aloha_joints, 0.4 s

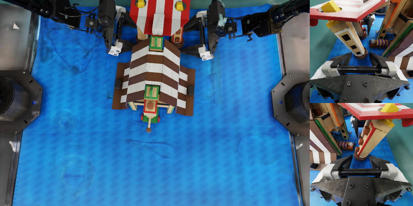R joints -47 26 43 -61 -53 21, 212 -81 22, -3 91 -41, 100 3 0, 61. L joints 47 27 38 63 -52 -25, 225 64 23, -5 -91 -41, -100 5 0, 62. Camera -138 9 678, 20 0 -98, 1 -100 0
[0.828, 0.468, 0.665, 1.101, -0.907, -0.429, 0.99, -0.829, 0.445, 0.743, -1.058, -0.926, 0.373, 0.98]

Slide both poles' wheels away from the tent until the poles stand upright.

[0.799, 0.491, 0.624, 1.094, -0.884, -0.445, 1.00, -0.794, 0.471, 0.699, -1.040, -0.907, 0.387, 1.00]
